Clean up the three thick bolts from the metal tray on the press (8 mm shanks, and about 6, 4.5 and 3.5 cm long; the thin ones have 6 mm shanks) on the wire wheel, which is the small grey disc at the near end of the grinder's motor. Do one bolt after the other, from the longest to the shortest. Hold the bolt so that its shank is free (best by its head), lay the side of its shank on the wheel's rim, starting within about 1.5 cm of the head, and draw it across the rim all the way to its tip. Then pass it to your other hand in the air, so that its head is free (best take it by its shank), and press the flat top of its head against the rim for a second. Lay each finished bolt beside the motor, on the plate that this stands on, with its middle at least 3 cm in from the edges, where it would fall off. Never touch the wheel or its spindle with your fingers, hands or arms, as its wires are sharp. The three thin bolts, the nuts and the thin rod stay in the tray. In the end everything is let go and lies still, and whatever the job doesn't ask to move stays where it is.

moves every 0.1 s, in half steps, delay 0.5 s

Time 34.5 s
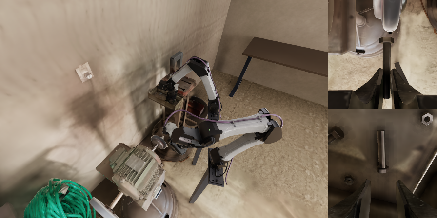C547 R515722479512592538596499471026 L509670340443574535552500585008

R496498501
R496498501
R496498501
R495506506497496503500 L497502503
R496514509495494504500 L492504509501498502493
R495522510493492504500 L489504512
R493530510493492506500 L482506511501496504493
R490528507494492508500 L480504504501494504493
R488524501496492507500 L479504500502494501493
R489520499496494507500 L479502498
R491518498495494506500 L477500500
R493514498495494506500 L477496500
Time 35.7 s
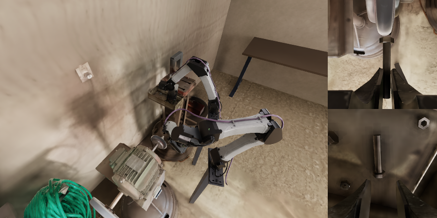C547 R516725480513592536596497471026 L508670342443573537554500584008

R493512498497496505500 L475490499
R494508500497496505500 L475486499
R494508500497496505500 L475486499499498504493
R496508499497496505500 L475486499500498506493
R496508499497496505500 L475486499500498508493
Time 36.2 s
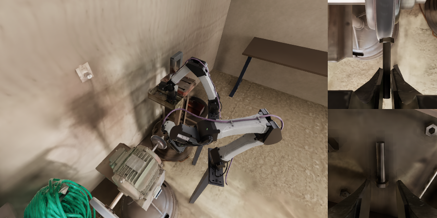C547 R515727480512593535596498473026 L507671343443574536553499585008

R496506499497496503500 L475486499500498508493
R496504499 L475486499500498508493
R496502499 L475486499500498508493
L475486499498498509493
L475486499499498511493
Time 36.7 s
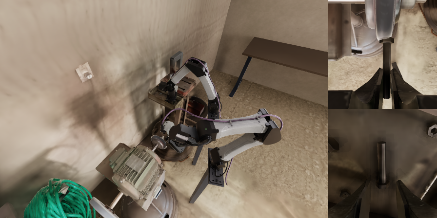C547 R515728480511593535596499473026 L507671343444575536552498585008

L475486499499500511493
L475484499499500513493
L475484499499500513493
L475484499499500513493
L475484499499500513493
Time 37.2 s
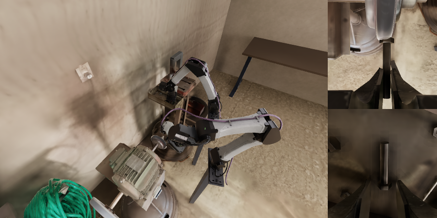C547 R514728480509593534597500475026 L507671343445576535551497586008

L475484499499500513493
L475484499499500513493
L475484499499500513493
R501500502500500500474 L484478494499500513493
R500500500500500500474 L492474488499500513493
R500498500500500500487 L506450484498496513493
R500500500500500500487 L518428482498494513493
R501500502500500500487 L502398499494478514493
R501498502 L495396518491464505493
L462434542488446493493
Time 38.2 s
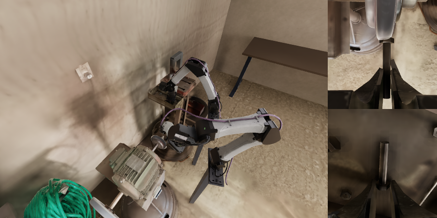C547 R514728480509593534597499475014 L507671343446576535551497586008

L429474543486430487493
L398516527483414486493
L377532513481406491493
L368534496478406502493
L363524487479408512493
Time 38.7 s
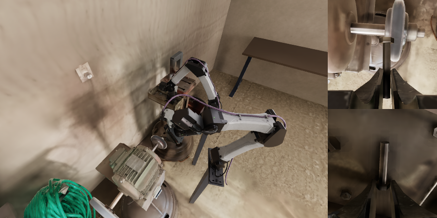C547 R514728480509593534597499475014 L499646349428563530544509589008

L366544468477414515493
L374568453476418511493
L389592434475426507493
L397602425476430505493
L403604416476434505493
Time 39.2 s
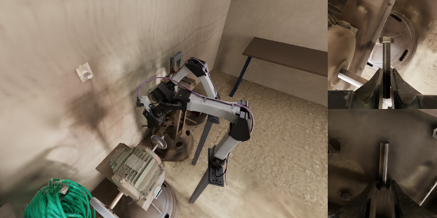C547 R514728480510593534597499475014 L470650363426567492503515599008

L405604407476436505493
L423600399477448500493
L447600397477458494493
L476592395480470487493
L486580400482480488493
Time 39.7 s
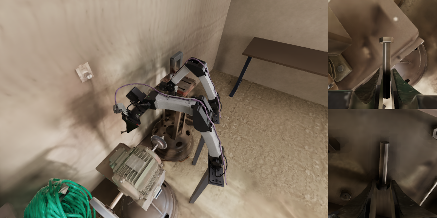C547 R514728480510593534597499475014 L441668361431559458463521591008

L502572420484486488493
L511570437485490485493
L524574454484494482493
L531578462483496476493
L537574462482496474493
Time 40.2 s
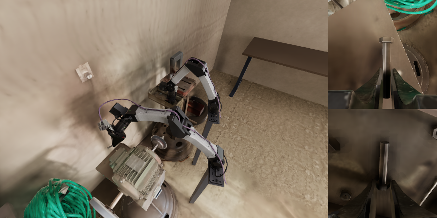C547 R514728480510593534597499475014 L423686349439553442443521579008

L535566463485496475493
L539558462485494475493
L539554464485494475493
L539552462484494473493
L541552461484494473493
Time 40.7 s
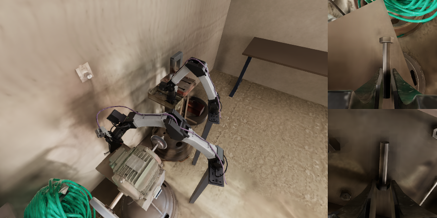C547 R514728480510593534597499475014 L420691345437551441440517578008

L541552461484494473493
L541548461484494473493
L539544464485496475493
L535534471488496479493
L528520482491498482493
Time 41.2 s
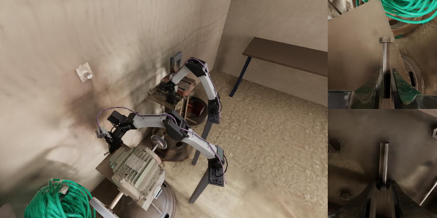C547 R514728480510593534597499475014 L420692346437550441440517578008

L516506491495500489493
L508498500
L506500500
L505498503
L503498503
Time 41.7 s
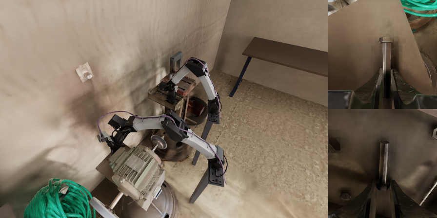C547 R514728480510593534597499475014 L424698341443552437440527576008

hold
hold
hold
hold
hold
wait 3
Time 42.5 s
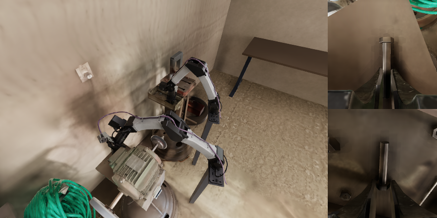C547 R514728480510593534597499475014 L424698341444552436441529575008

R500486500 L499498502500500500519
R500474500 L499498502500500500519
R498442501 L499498502501500502517
R492410502 L492506509506502505500
R488364501504498507490 L495494510506502505500
R489336497502496506490 L496482514506502505500
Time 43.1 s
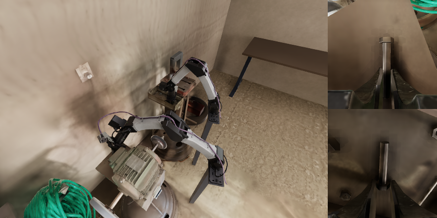C547 R515728480510594534597499475014 L425698340444552436441529575009

R481342449497466505490 L503456524506502505500
R474362401493434504490 L509428533506500505500
R468408351488404501490 L528392554508502506500
R456440325485384504490 L544360573508502512500
R456460325486376508490 L574336570512506513500
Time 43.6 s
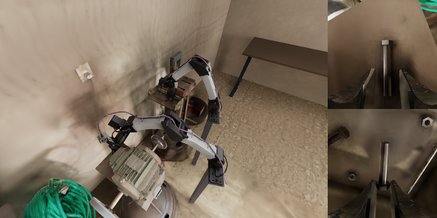C547 R513712481508593535597501475014 L426697339446552434441533574025

R462466330487374514490 L592310561518510518500
R470468332492372521490 L606300542522512519500
R475470332493372527490 L613310530522512519500
R481470333494372531490 L618336518525516516500
R483470332493372535490 L625362508526522509500
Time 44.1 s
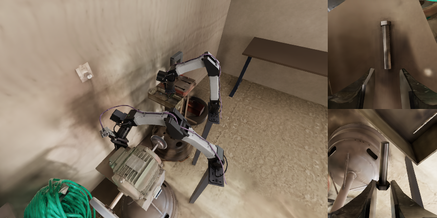C547 R506693456488595527596504529014 L433688349446556437446535577026

R494468333493372540490 L631386477531530508505
R502466333494372543490 L631398448538536510505
R513462336493372548490 L626422418541544513500
R519458334490372553490 L606434397543544519500
R528454338487374556490 L594458398540546522500
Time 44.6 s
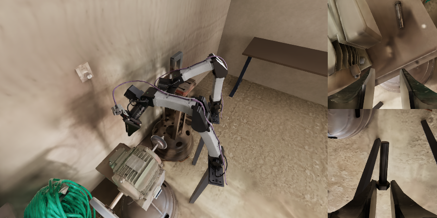C547 R505688423468595503545512588014 L455653355436559451453520586026

R537452338486374560490 L586474415536550523500
R527452332484384559490 L576490432529550523500
R512452324483394555490 L567494445526550524500
R479460333482420547490 L552492464518548526500
R452466339484440538490 L543492475513546523500
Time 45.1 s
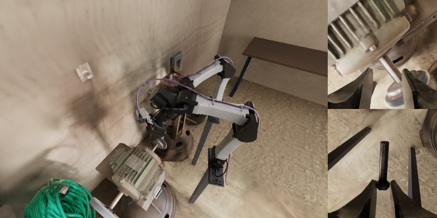C547 R514684391463587467458515589014 L488642331430569480469495595031

R433474361484464530490 L529488494508542521500
R432476380484476523490 L520486503506534519500
R444478406485486519490 L508486514501528516500
R452478420484490515490 L501486516500520515500
R464480431485492513490 L496486514498514513500
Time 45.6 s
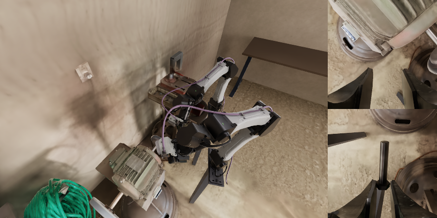C547 R518680366471579446416506554014 L503646314426567499480479596031

R467482437485492513490 L494486508497510511500
R474484447487494512490 L495486506497506511500
R481486456486494510490 L495486504497506511500
R482486459488494510490 L496486501496504509500
R483484461486494510490 L495486497496502509500
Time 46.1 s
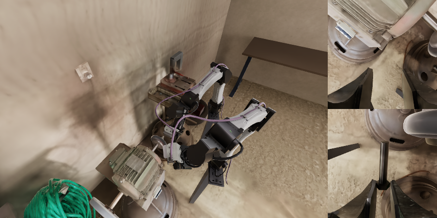C547 R510680353471577443412502547014 L506646313424564511492474596031

R483486461486494510490 L493488498496502507500
R485486463488494510490 L493492496497500505500
R486488465488494510490 L494494495
R487486470490496509490 L494496495
R488486481492498509490 L497498497
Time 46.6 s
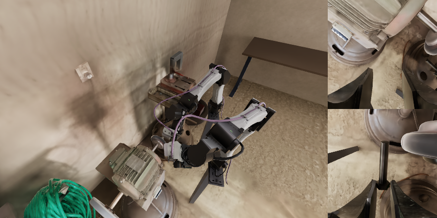C547 R509679351471576442412502547014 L507645314423562513495474596031

R490488488493500506490
R494492493
R498496499
hold
hold
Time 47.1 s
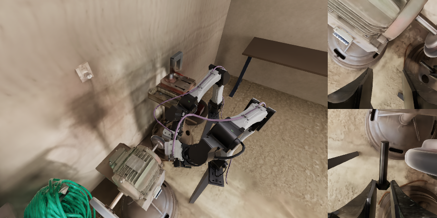C547 R508679347470573439411501545014 L506644314421561513496475597031

hold
hold
hold
hold
hold
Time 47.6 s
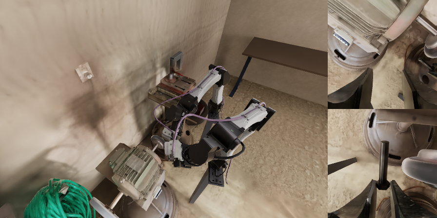C547 R507678346469571437410500544014 L506644314421561513496475597031

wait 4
R497500505
R493500504
R486498508
R479496508
R479498508
R479504514503502497490
R486514517505502496490
R490518517507500494490
R492516515507500494490
R493516512505500496490
R495514512505500496490
R497514511505498496490
R497514511505498496490
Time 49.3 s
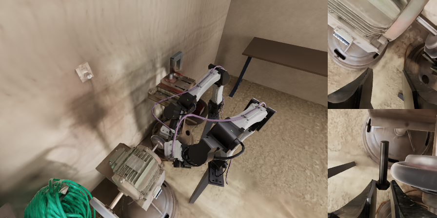C547 R504675346468570436411500545014 L506644314421561513496475597031

R499514511505498496490
R498512509
R499508504
hold
hold
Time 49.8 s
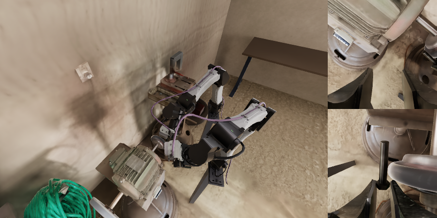C547 R503675347468570437411500545014 L506644314421560513496475597031

hold
hold
hold
R498498499
hold
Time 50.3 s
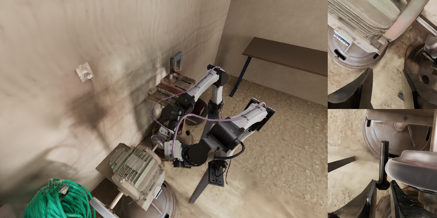C547 R503677348469572438410500545014 L506644314421560513496475597031

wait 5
R496502501
R494502502
R494502508
R493502512
R495504518
R495506526
R499508532
